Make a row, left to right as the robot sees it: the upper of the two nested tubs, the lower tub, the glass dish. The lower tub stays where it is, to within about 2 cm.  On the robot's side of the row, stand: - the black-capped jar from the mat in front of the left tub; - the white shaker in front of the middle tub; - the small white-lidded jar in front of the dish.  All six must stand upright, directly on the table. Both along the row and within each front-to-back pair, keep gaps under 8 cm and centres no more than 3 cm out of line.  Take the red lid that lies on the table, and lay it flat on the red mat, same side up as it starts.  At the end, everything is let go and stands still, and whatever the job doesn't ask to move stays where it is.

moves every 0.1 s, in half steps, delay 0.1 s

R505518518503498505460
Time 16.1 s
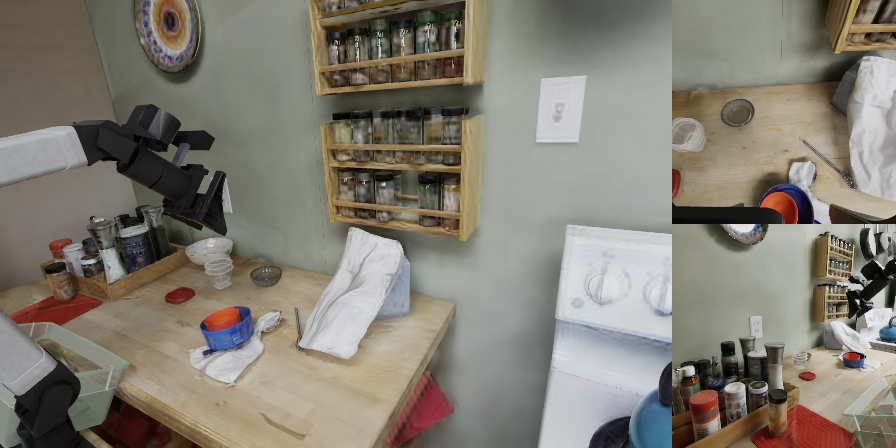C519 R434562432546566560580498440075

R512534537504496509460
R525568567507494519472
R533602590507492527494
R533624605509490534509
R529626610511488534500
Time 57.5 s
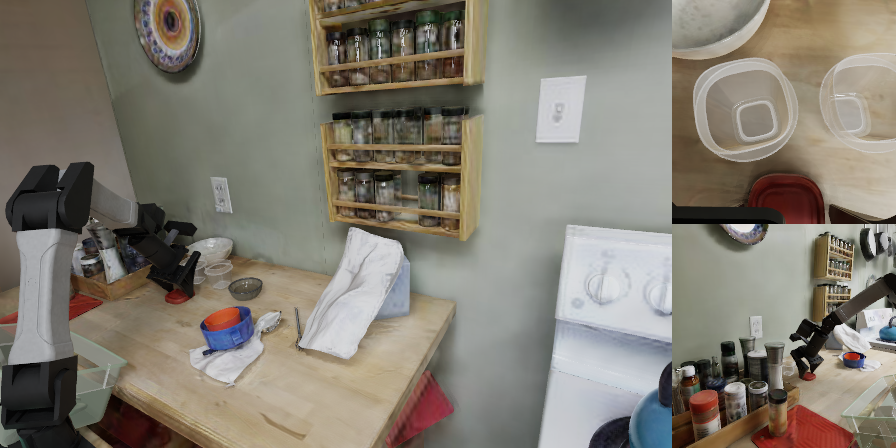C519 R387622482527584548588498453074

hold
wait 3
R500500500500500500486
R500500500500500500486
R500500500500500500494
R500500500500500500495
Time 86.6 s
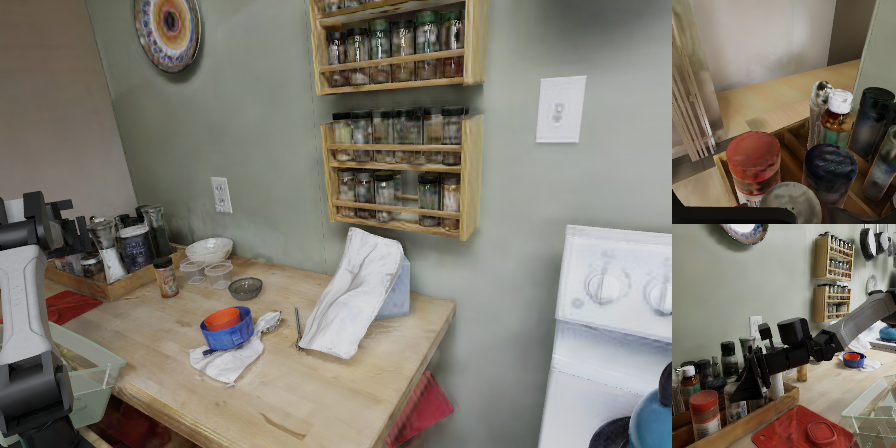C519 R299598515456524587589500545068

hold
hold
R500498500500500500468
R500498500500500500468
R500498500500500500482
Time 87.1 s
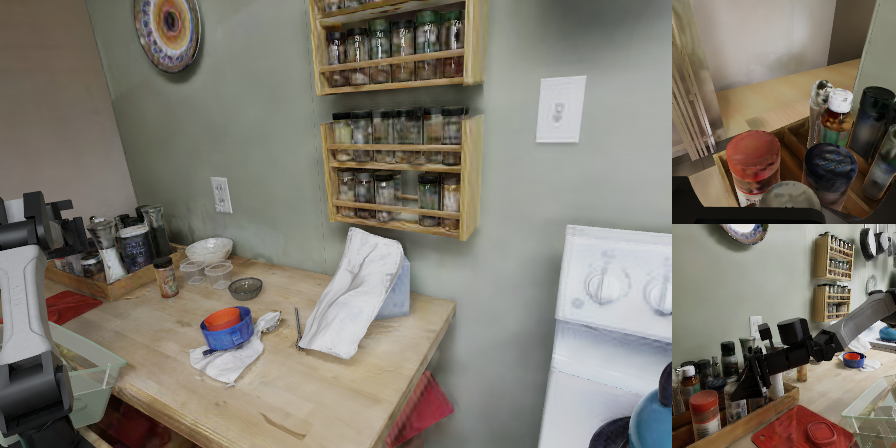C519 R298598515456524586589499546047

R500498500499500502490
R500498500499500502490
R500498500500500500490
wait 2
R499478502
R499456502500498500490
R497434503502496501490
R496414505503494503490
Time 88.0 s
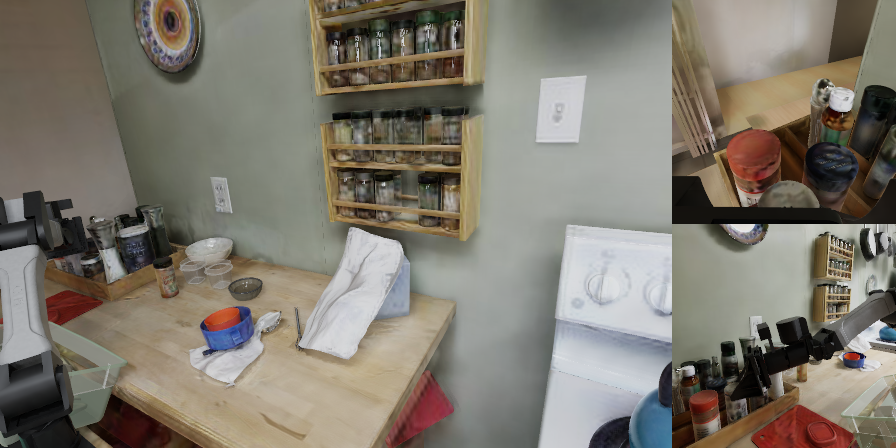C519 R299598514456527586589499546047

R496394507507494504490
R491376508510492507490
R490364506512492508490
R489360503512490508490
R489362488513492506490
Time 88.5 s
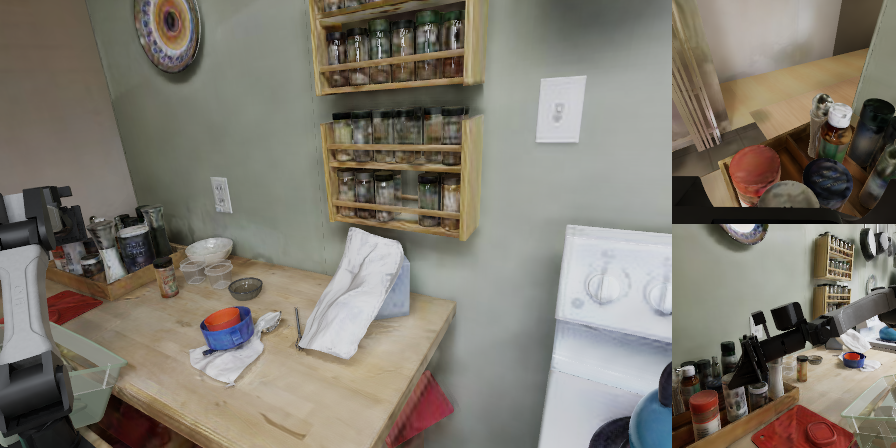C519 R298588516454530584588500548047

R487368473513492506490
R484380448511494505490
R480378426513496506490
R475374420516496509490
R479370413518498509490
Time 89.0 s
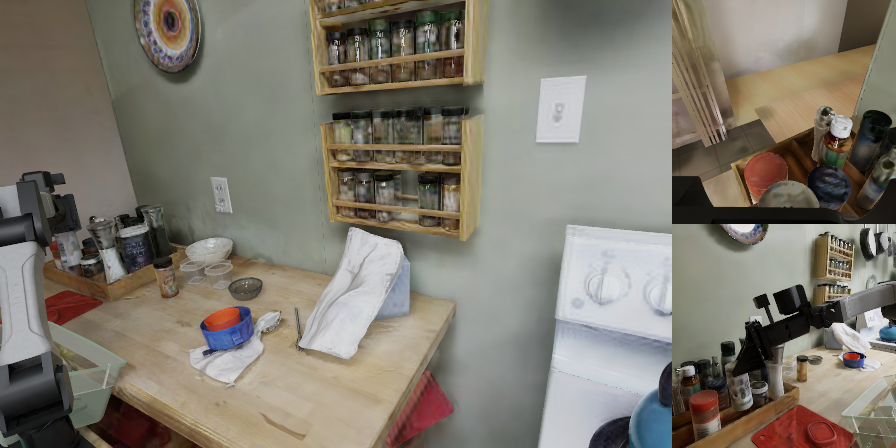C519 R296580507452533581586500551047

R493374415520502512490
R512382414518506511490
R514392442520508512490
R524388451523510515490
R536390448523510515490
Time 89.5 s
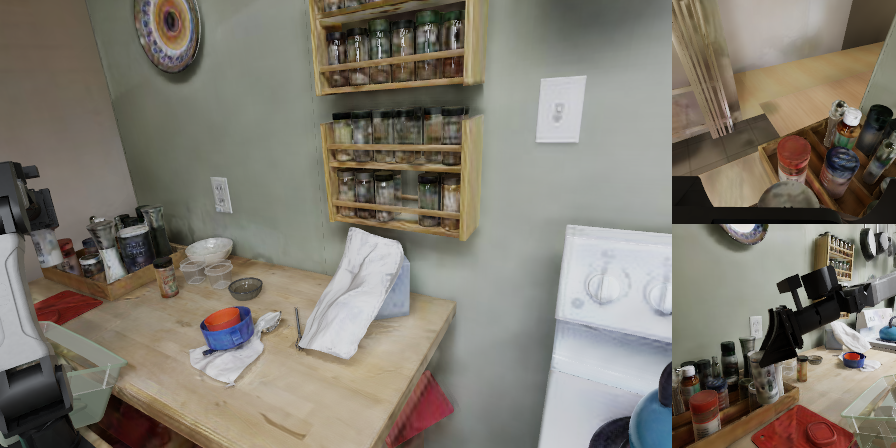C519 R298573492453534582587498550047

R548396435519512514490
R535394450521510514490
R536390452522510517490
R543398450522510517490
R559412440519512514490
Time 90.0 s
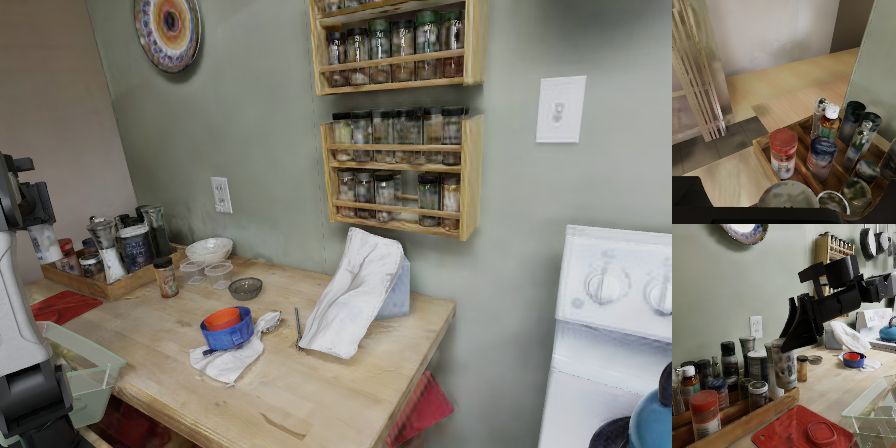C519 R307568483458533584589497546047

R546416455519510514490
R552414463519510514490
R560420463519512514490
R575432455517512513490
R565434469515512513490
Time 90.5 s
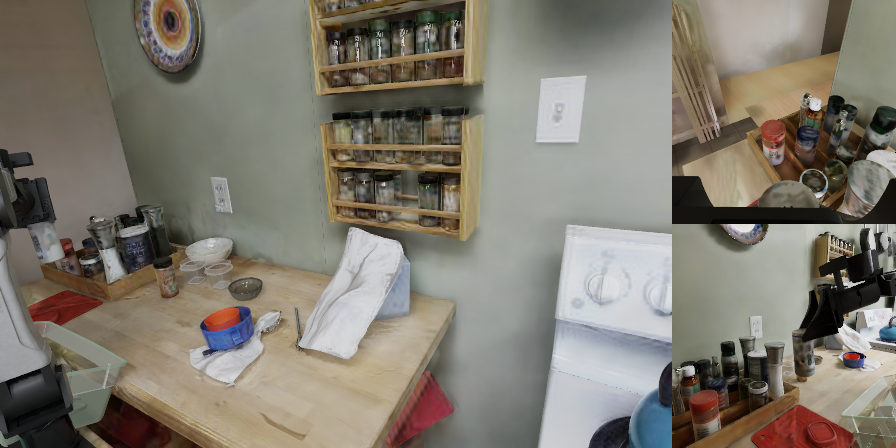C519 R317564473461532586591497542047

R569436476517512513490
R572442479516512511490
R585454470514512510490
R565452477514508510490
R564452481516508511490
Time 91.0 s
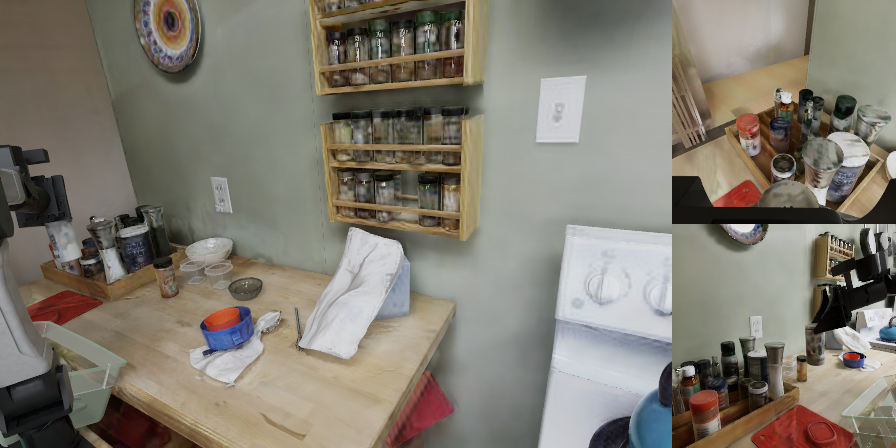C519 R333562469470530590595498533047

R565458483514506508490
R576468480514506508490
R560466486514504508490
R562466488515504506490
R560466492517502507490
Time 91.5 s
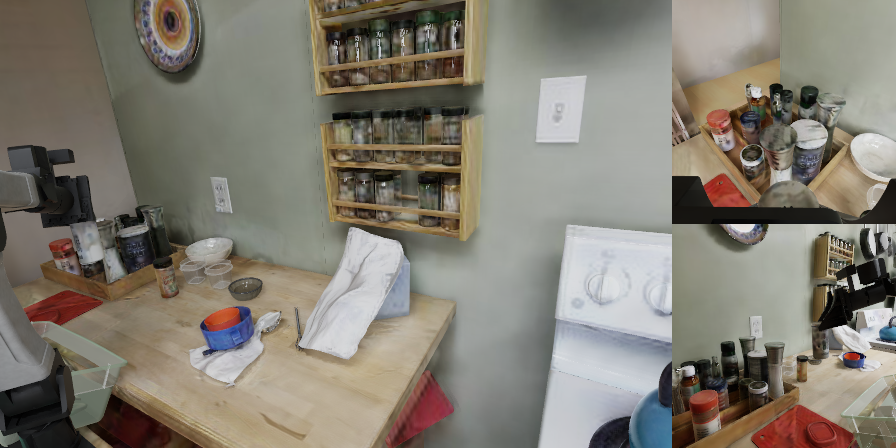C519 R348563467476530592597499525047

R571472491515502504490
R557468496517502505490
R556466499520502504490
R556468499520500504490
R565472500520500504490
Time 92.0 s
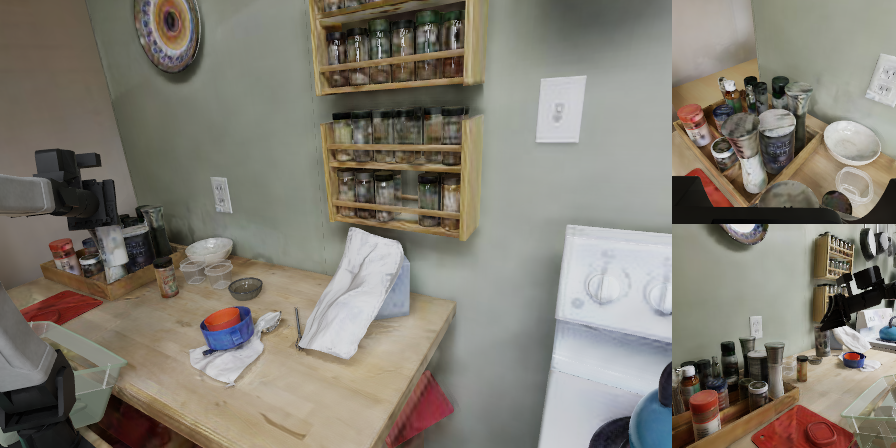C519 R364568466481533592598501520047

R553464503522500502490
R550466508524500503490
R547468509525500501490
R559476513525500501490
R549470512525502501490
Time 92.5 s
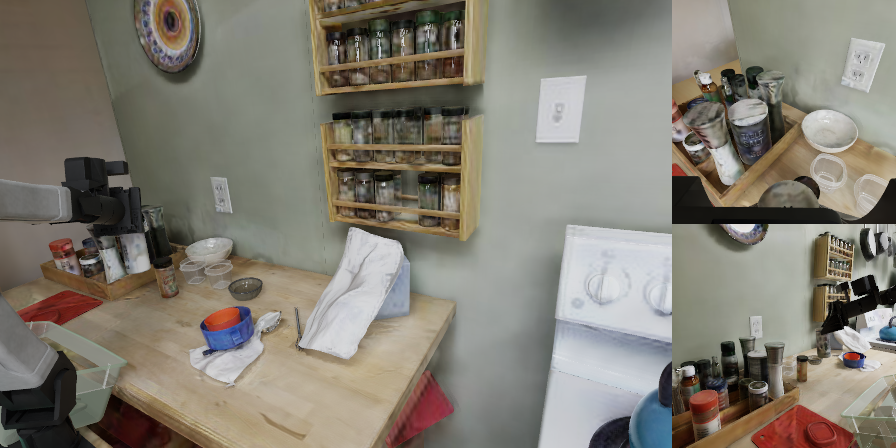C519 R377572467486533593599502514047

R545480519525500499490
R540492526523500498490
R547508532521500498490
R540502526520502497490
R535506529520502497490
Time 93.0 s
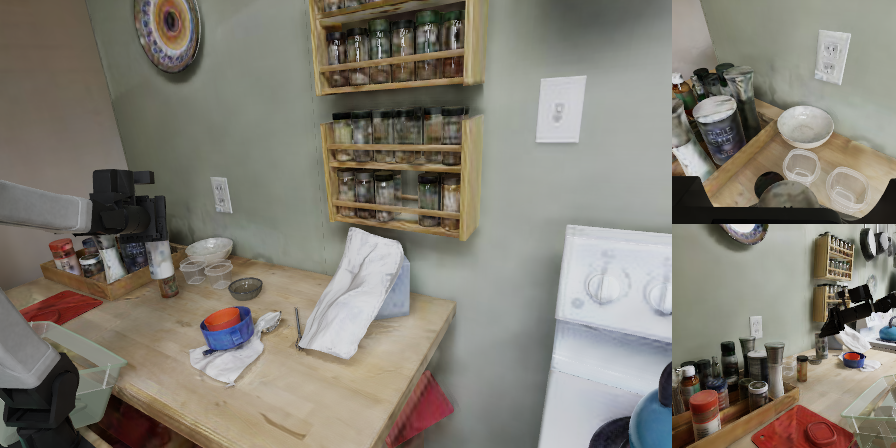C519 R389580469491533594600503508047

R530506533524502496490
R534514541524502494490
R530508533522502496490
R525508530523502494490
R517498528526500495490
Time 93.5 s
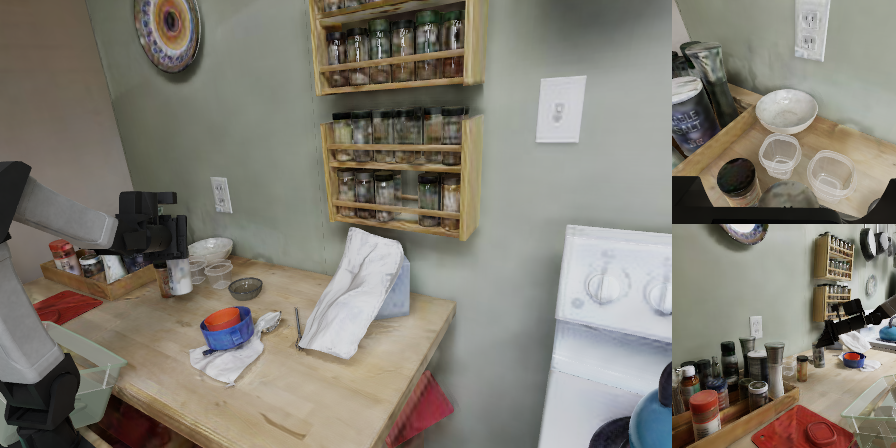C519 R395592473495534594600504504047

R515498529527498493490
R514498525524500494490
R512490522523500494490
R507472521524498494490
R503468518524498494490
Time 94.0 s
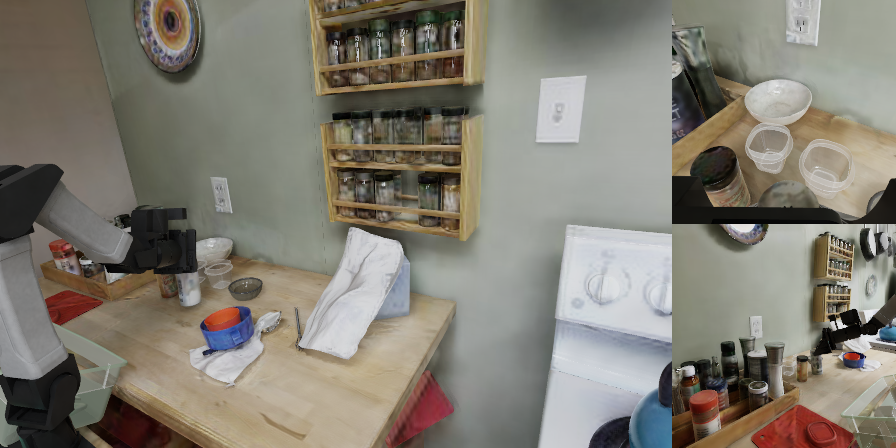C519 R398599475496532595600503503047

R501476513520498495490
R499482510518498495490
R500486508516498496490
R498492506514498496490
R497498503511498497490
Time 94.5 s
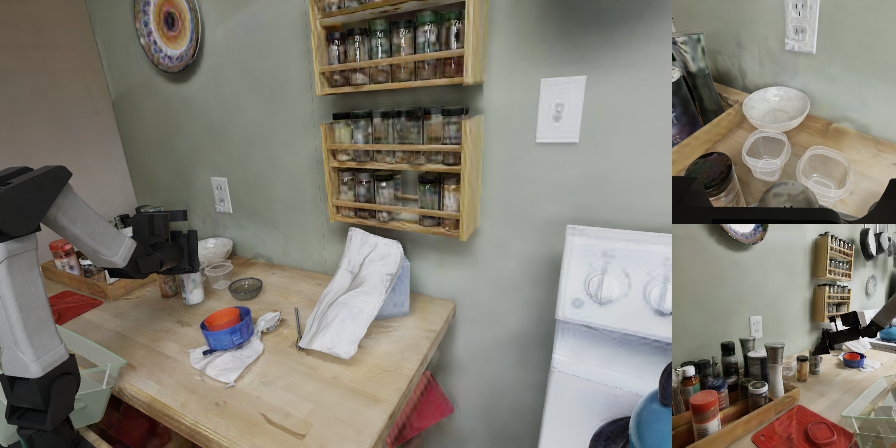C519 R398599477496528596600502503047

R498500501511498497490
R498500499509498498490
R497500497507498498490
R497500497
R497500497
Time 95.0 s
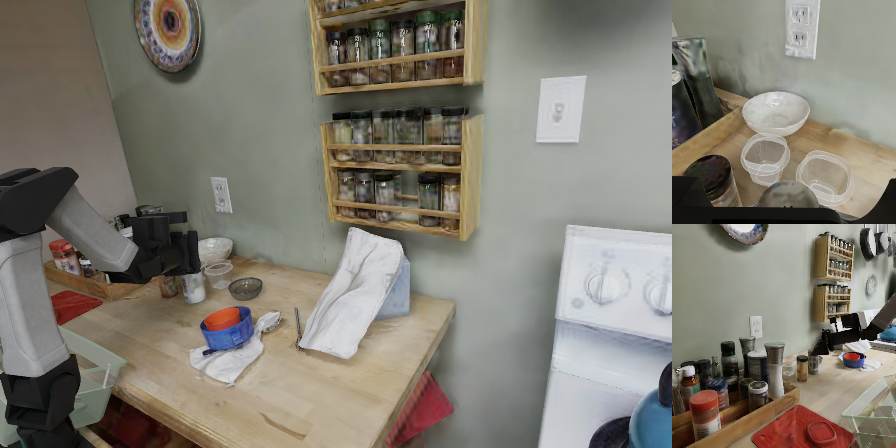C519 R398600477496524597600501504047

R497500497
R497500495
R497500497
hold
hold
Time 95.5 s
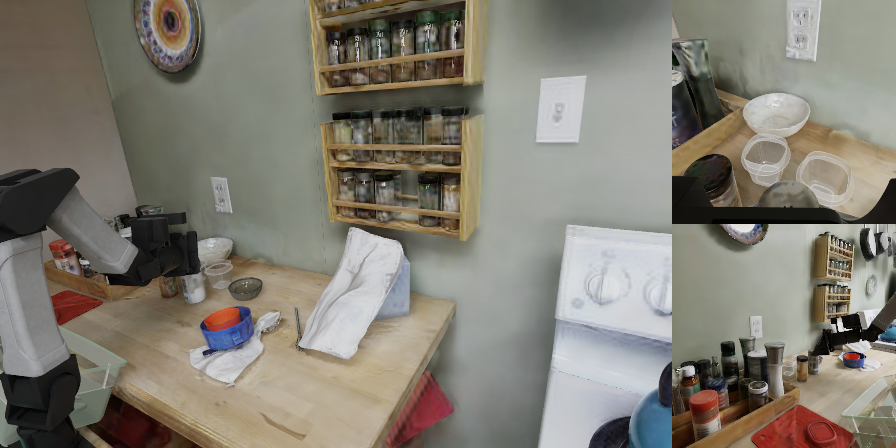C519 R398600477496523597600501504047

hold
hold
R498500499500500500522
R498500499500500500522
R498500499500500500518
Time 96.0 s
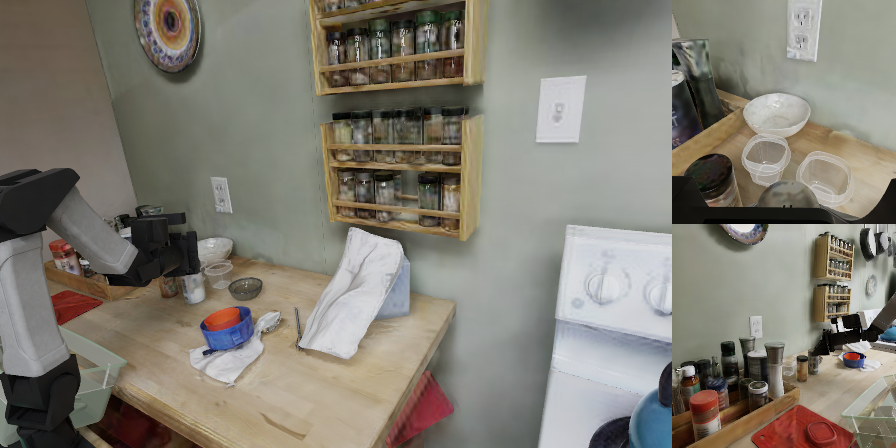C519 R398600477496523597600500504071

hold
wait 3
R502478486
R502456470
R498436441500500500494
R496422420501500498494
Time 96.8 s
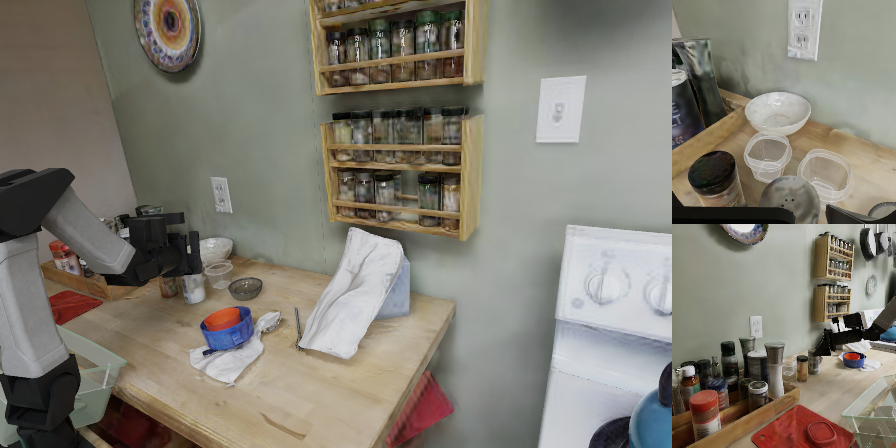C519 R398596473496522597600500504064

R447444423501502498500
R398478434497502497500
R356512465490502497500
R348522488488508497500
R366518510493518496500
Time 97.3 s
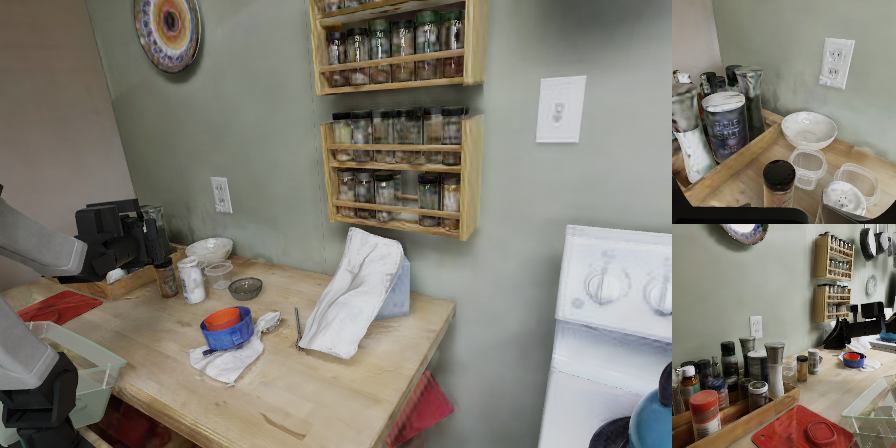C519 R370587463488519597599496513062

R379512522497526495500
R383500538504528495500
R381484545511528497500
R375474552517528499500
R373476553516526501500
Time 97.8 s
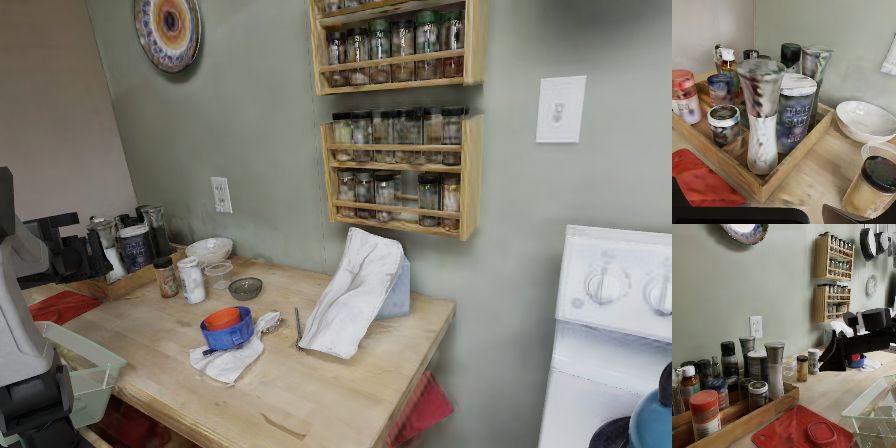C519 R338594469494523597599489509062

R375480560516524501500
R380486566514520502500
R410488576512518501500
R435490583508516502500
R469492574506512502500
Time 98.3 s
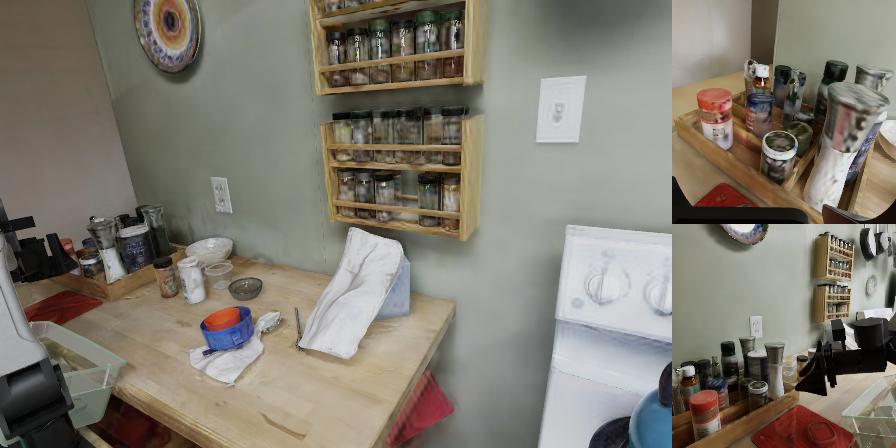C519 R314595482499516599599488503062

R488496563502510501500
R506500537499508498500
R510502522497506497500
R506502508
R503500505
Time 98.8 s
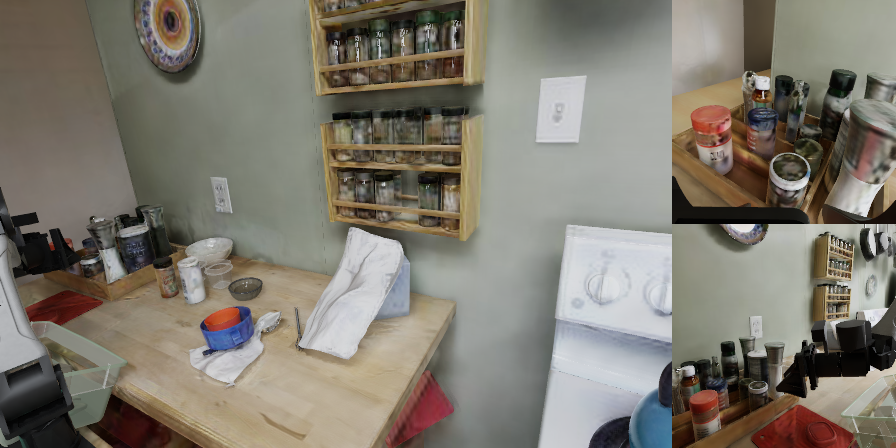C519 R314595488502515599599489500062

R501498504
R501498504
R501498504
R503500505
R504504501
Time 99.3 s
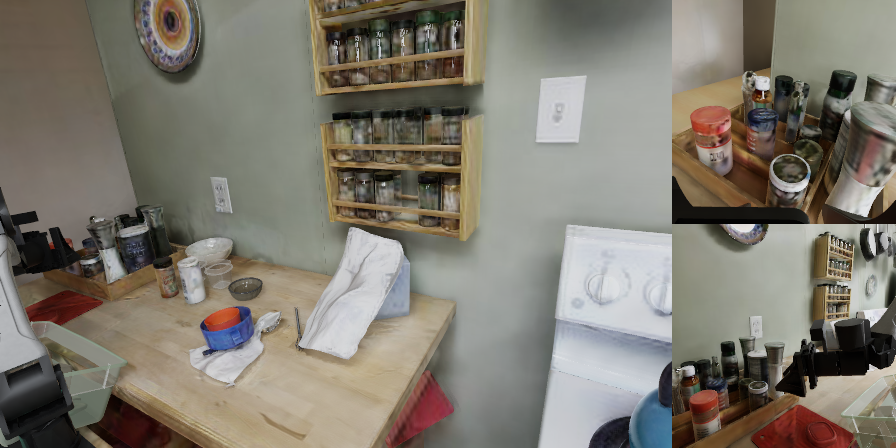C519 R313594488502516599599489499062

R504506501
R502504501
hold
hold
hold
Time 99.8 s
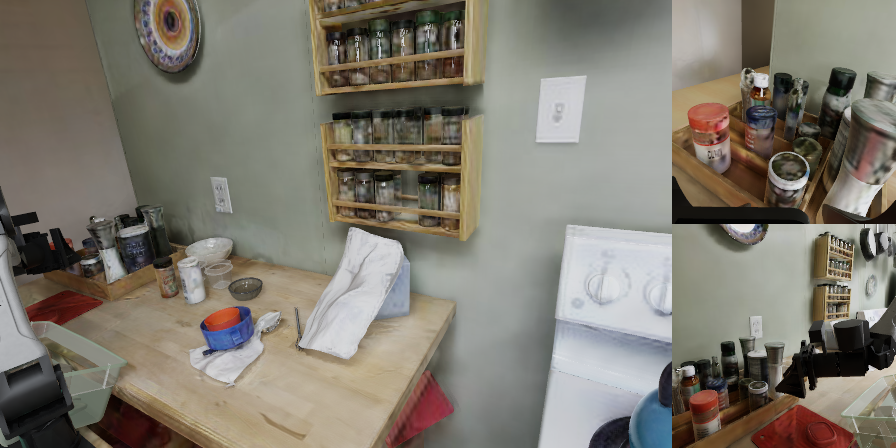C519 R314595488503516599599488499062

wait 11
R504508524
R508520546502502501500
R510528561
R508530559
R501524548
R492512537
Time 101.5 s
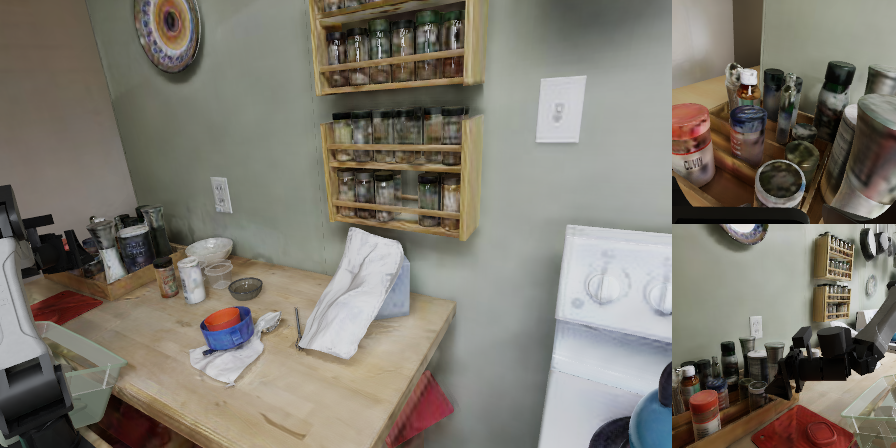C519 R317601499507517598599488495062

R487506530
R488504520
R491506516
R494508515
R495508517
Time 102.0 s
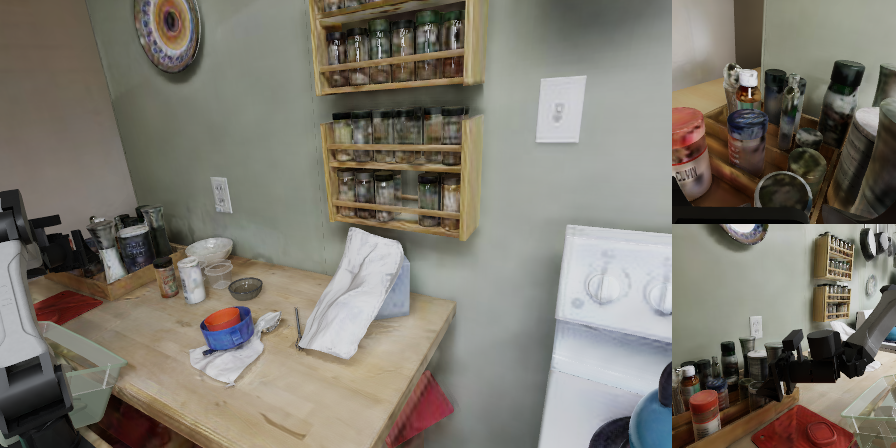C519 R316601503506516599599489496062

R495508517
R495510517
R496510513
R496510507
R496510501
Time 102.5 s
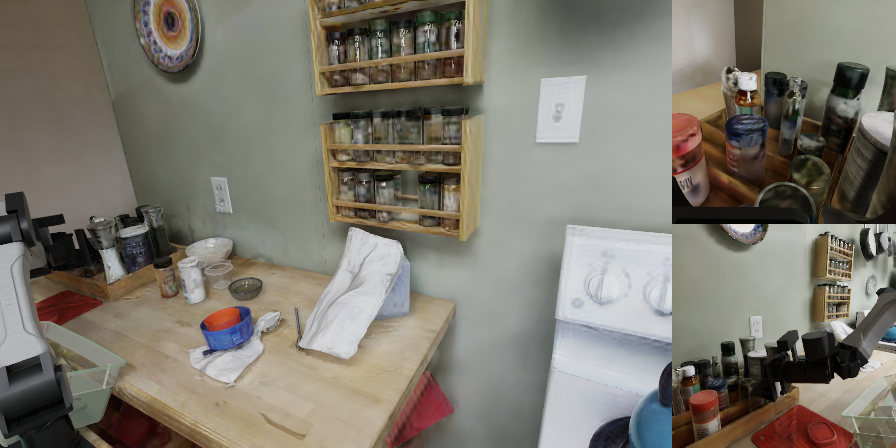C519 R316602506506515599599490496062

R496510501
R494510500
R496508499
R498506499
R499504498
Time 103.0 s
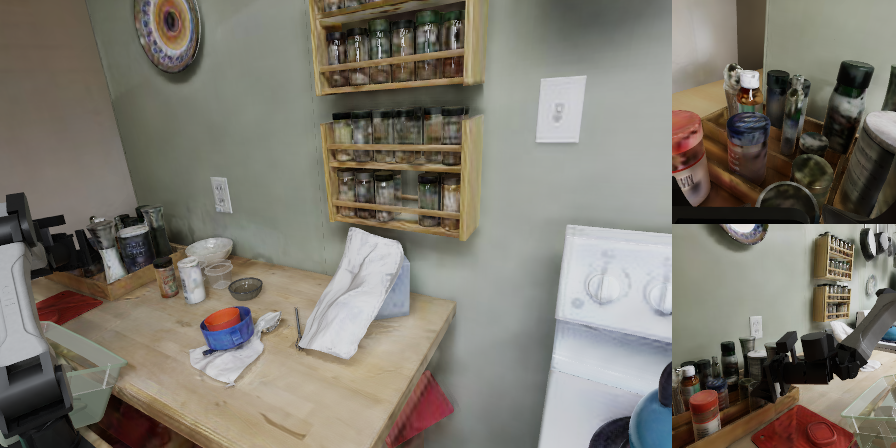C519 R316602507504515599599489498062

hold
hold
hold
R501502498498502499478
R501502498500502500478
R500500500500502500489
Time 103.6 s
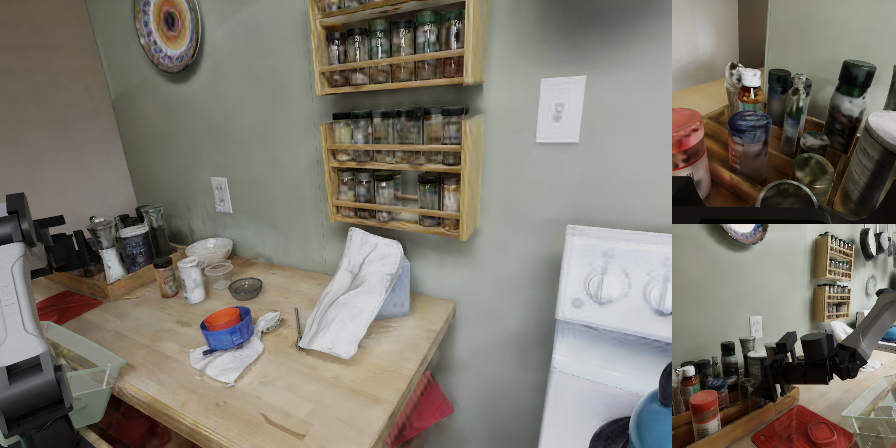C519 R316603506504516599599488498051

R502500501500502500490
R502500501500502500490
R502500501500502500490
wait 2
R499480502
R496462505
R494440507500504500490
R493420509
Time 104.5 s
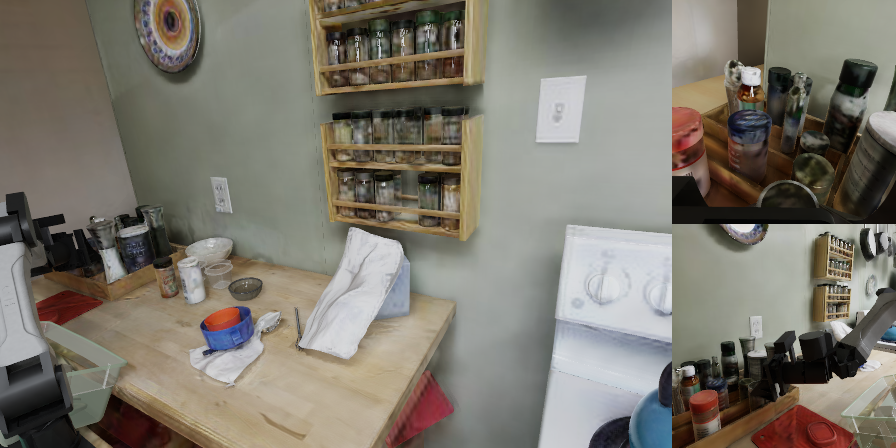C519 R315602507505519598599487498051

R495404511505506504490
R493392510509506505490
R491380508510504507490
R490370507512504508490
R491368489514504508490
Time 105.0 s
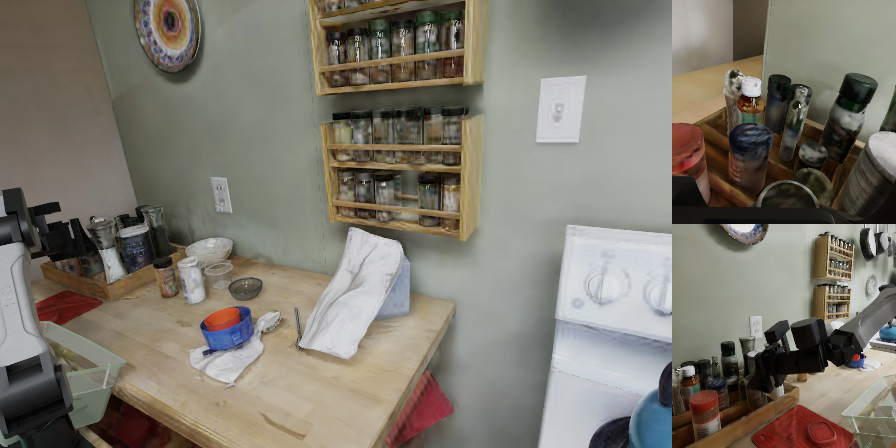C519 R314595509508522597598483496051

R489364472514504510490
R489372443514502510490
R487372421516500511490
R489378414517500513490
R509398411515502513490
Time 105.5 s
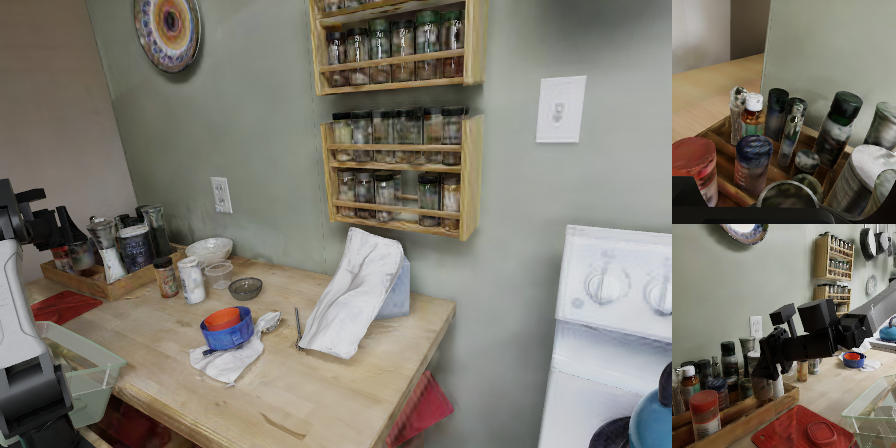C519 R312584500509522597598482495051

R528418416515504513490
R549432416513506512490
R536434446515504515490
R544432456518504518490
R549432458522504519490
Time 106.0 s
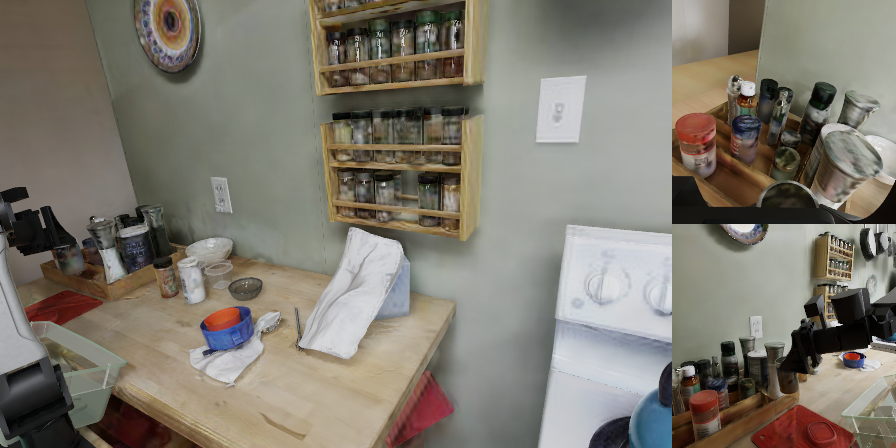C519 R318582486511523597598479494051

R565442446520502518490
R546440463520502518490
R552436471522502519490
R559438475521502521490
R574448465520502518490
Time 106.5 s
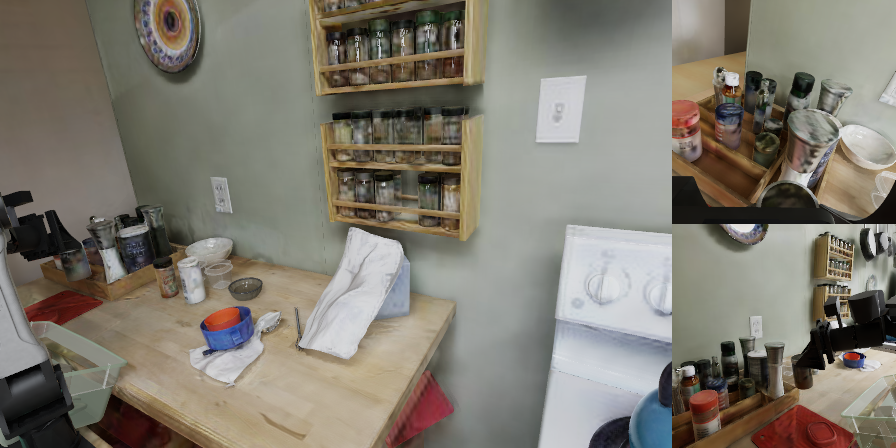C519 R329583476512523597598479493051

R555446476520502518490
R550446479520500518490
R552450477520496516490
R567458469518496516490
R554454480519498514490
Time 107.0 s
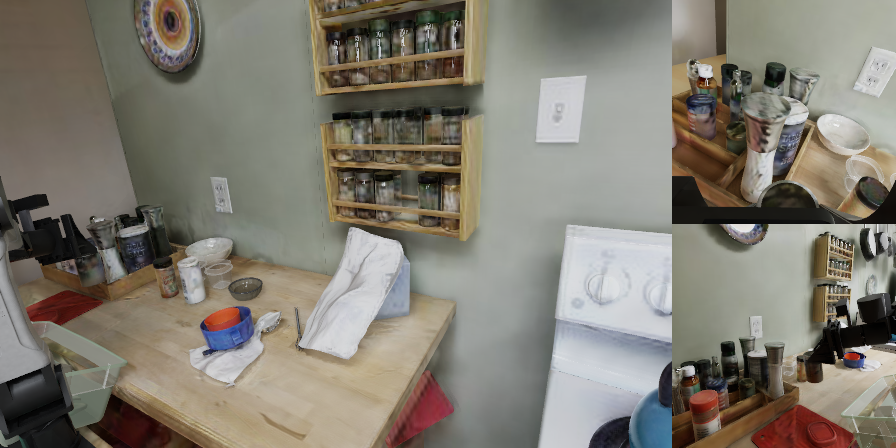C519 R345585469516524596597481489051

R552452484521498514490
R552454484521496514490
R565462475519494514490
R552458484520496512490
R549456487520494512490
